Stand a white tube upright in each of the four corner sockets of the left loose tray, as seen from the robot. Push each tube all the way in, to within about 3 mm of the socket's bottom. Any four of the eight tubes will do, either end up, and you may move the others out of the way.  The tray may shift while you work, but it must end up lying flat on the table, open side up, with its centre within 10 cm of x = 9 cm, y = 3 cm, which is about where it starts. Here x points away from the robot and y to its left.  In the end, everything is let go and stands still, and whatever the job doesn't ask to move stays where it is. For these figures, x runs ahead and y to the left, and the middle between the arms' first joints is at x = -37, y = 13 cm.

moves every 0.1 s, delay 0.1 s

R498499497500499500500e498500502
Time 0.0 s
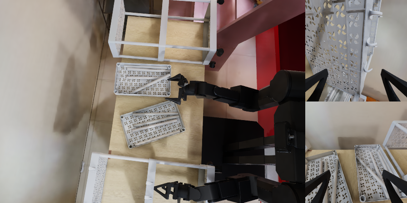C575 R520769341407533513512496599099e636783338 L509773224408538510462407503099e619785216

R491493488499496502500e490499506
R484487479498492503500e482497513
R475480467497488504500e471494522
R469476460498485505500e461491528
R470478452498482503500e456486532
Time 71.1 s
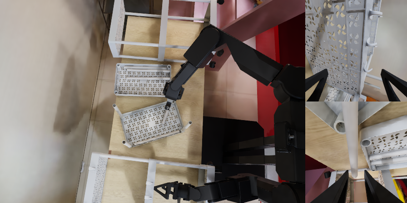C575 R534801353516587547406499534030e561703374 L509773224408538510462407503099e619785216

R502517501
R501511501
R502508502e504511502
R502505501e504509504
R503505499
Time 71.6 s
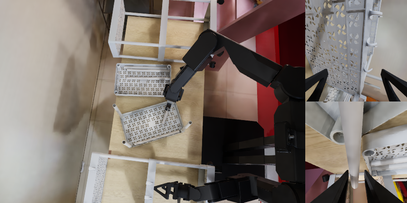C575 R534805353516586548405499533030e560706372 L509773224408538510462407503099e619785216

R500501501499500500470
R500500501499500500470
R499500501500500501484
R499500501500500501485
R500500501499500500485
R500501501499500500485
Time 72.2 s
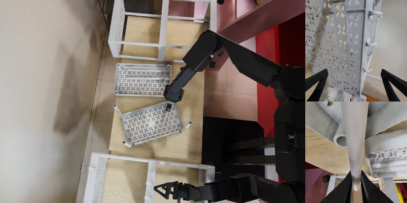C575 R535806353516586548405500532016e561707373 L509773224408538510462407503099e619785216

R499499501498501502490
R499496501496502504490
R500492500490504508490
R502488500486505512490
R504485498485505513490
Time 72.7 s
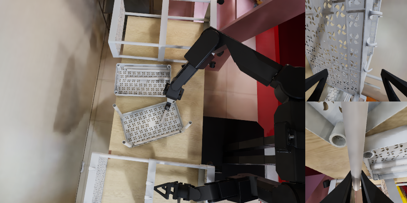C575 R534805354510592537408494538016e565706378 L509773224408538510462407503099e619785216

R503484494484504512490
R501484490484503513490
R501484490485504513490
R503485489484504512490
R503486488484503513490
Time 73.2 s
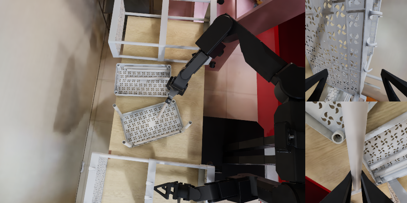C575 R532799351489599511415485550016e578703390 L509773224408538510462407503099e619785216

R506489489485504512490
R508491488485504511490
R506490488485504512490
R506489488485504512490
R507490489485504512490
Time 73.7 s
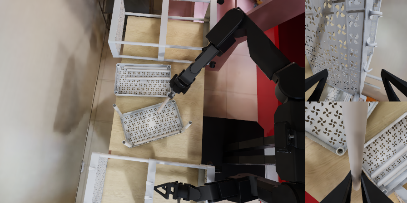C575 R531794347467593488425481563016e590703398 L509773224408538510462407503099e619785216

R506490489485504512490
R506490489486504512490
R506490490486504512490
R506491489485504512490
R506492490485504512490
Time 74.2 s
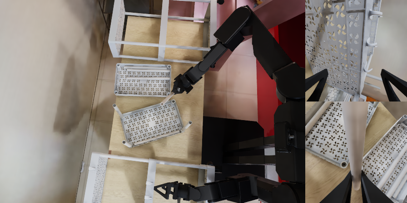C575 R530791342444577469435482574016e598706401 L509773224408538510462407503099e619785216

R506492490485504511490
R506493490485505511490
R505494491485505511490
R507496490485505511490
R505499493486505511490
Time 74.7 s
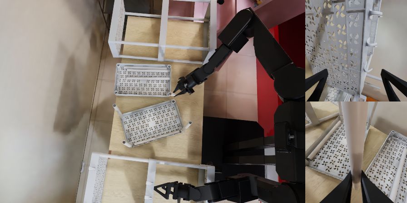C575 R530788339425551458446489583016e602712402 L509773224408538510462407503099e619785216

R504503492485505511490
R502506496489504509490
R500510498492503505490
R498507502494503505490
R498506503497502503490
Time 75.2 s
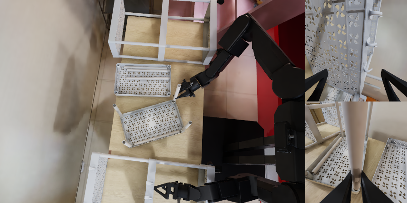C575 R531790336416531455452499588016e604719401 L509773224408538510462407503099e619785216

R500507501499501501490
R499503501
R500502500
hold
hold
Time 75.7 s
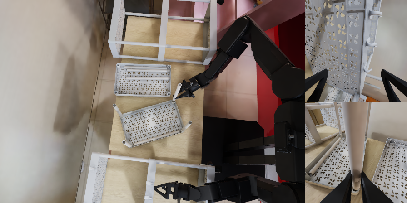C575 R531792336416530455452499588016e603721400 L509773224408538510462407503099e619785216

hold
hold
hold
hold
hold
hold
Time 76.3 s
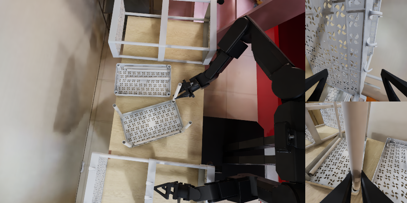C575 R531792336416529455453499588016e603721400 L509773224408538510462407503099e619785216

hold
R500502499
R501503499
R501506498
R502507499
R501509499
R501510500
R501510499
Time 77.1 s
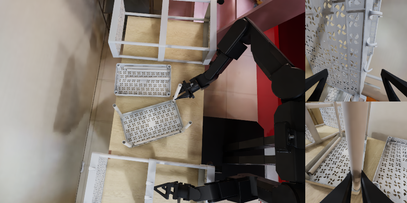C575 R531794336415529455453499588016e603723399 L509773224408538510462407503099e619785216

R502509499
R502508499
R501507500
R501506500
R501506500
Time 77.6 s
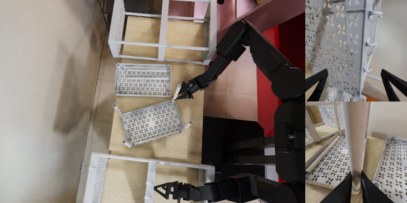C575 R531797336415529455453499588016e602725398 L509773224408538510462407503099e619785216

R502506501
R502506501
R502508501
R501510502
R502512503
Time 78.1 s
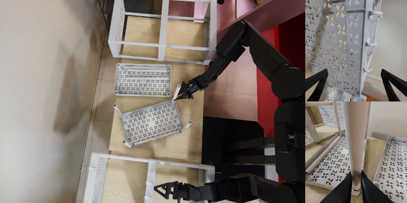C575 R530797336415527455453500588016e602725398 L509773224408538510462407503099e619785216

R504515503501501498490
R505516504502501497490
R505513503502500497490
R506514505502501496490
R507516505503501496490
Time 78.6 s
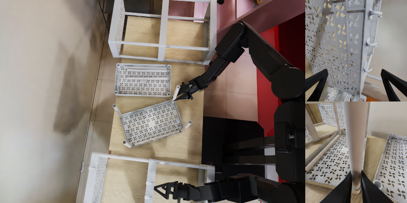C575 R531800336415528455453500588016e601727397 L509773224408538510462407503099e619785216

R508515505503500496490
R509516505503500496490
R509517506503501495490
R509517506503501495490
R509516505503500496490
R509516505503500496490
R509516506503501495490
R509517506503501495490
R509516505503500496490
R509516505503500496490
R509516506503501495490
R505509503501500498490
R500502500500500501490
R500501500500500500522
R501501500500500499523
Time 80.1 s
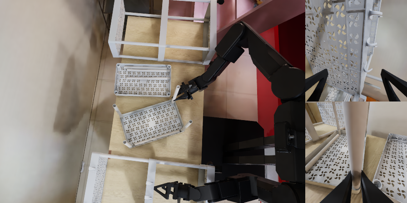C575 R530800336415528455453500588016e601727397 L509773224408538510462407503099e619785216

R502500501501500499519
R503498502
R509496503
R514494505
R521491508
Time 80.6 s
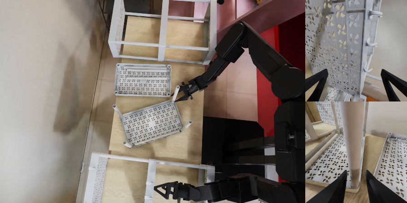C575 R531800337415529456454499589036e602727397 L509773224408538510462407503099e619785216

R524490509
R521490505
R519492501
R517493499
R516494500
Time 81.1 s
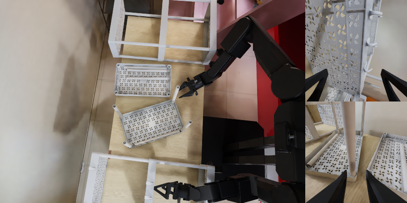C575 R538796342414528457455499589036e607722401 L509773224408538510462407503099e619785216

R514495500
R512496500
R513496499
R513496500
R512497499
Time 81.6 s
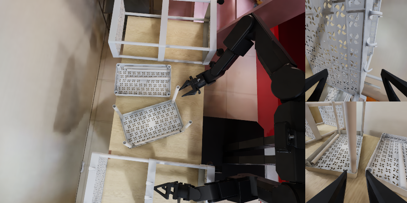C575 R541794344414529457455499589036e609720402 L509773224408538510462407503099e619785216

R510498498
R509498496
R508498497
R507498498
R507498498
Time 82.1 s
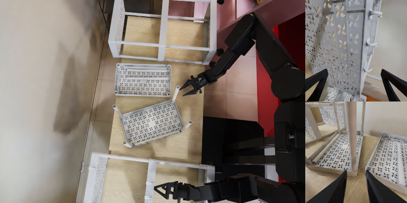C575 R542794344414529457455499589036e610719403 L509773224408538510462407503099e619785216

R507499497
R507499497
R507499497
R507499497
R507499497
R507499497
R507499497
R505499498
R502499499
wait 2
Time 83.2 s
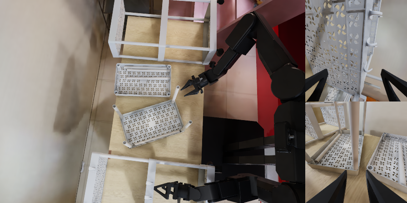C575 R543794344415529456454499589036e611718403 L509773224408538510462407503099e619785216

hold
hold
hold
hold
hold
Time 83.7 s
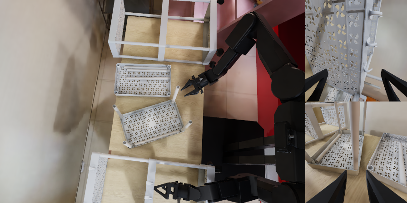C575 R544794343415529456454500589036e611718403 L509773224408538510462407503099e619785216

hold
hold
hold
hold
hold
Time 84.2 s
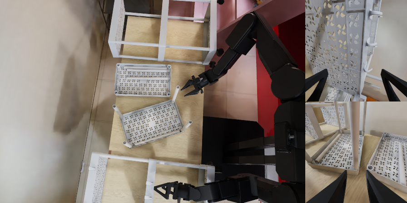C575 R544794343415529456454500589036e611718403 L509773224408538510462407503099e619785216

done
